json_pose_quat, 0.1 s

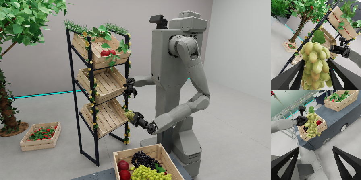R 343 -91 880, 27 85 -45, 81 -45 -36, 89. L 403 135 825, 48 -85 20, -73 -26 64, 58. Camera 750 1244 1466, -31 -89 -34, -95 33 0
{"right": {"position": [0.343, -0.091, 0.880], "rotation": [0.389, -0.778, -0.348, -0.349], "gripper": 0.089}, "left": {"position": [0.403, 0.135, 0.825], "rotation": [0.599, 0.622, -0.109, 0.493], "gripper": 0.058}}

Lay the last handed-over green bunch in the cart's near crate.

{"right": {"position": [0.338, -0.103, 0.882], "rotation": [0.382, -0.783, -0.348, -0.346], "gripper": 0.090}, "left": {"position": [0.412, 0.185, 0.820], "rotation": [0.540, 0.676, -0.163, 0.475], "gripper": 0.043}}
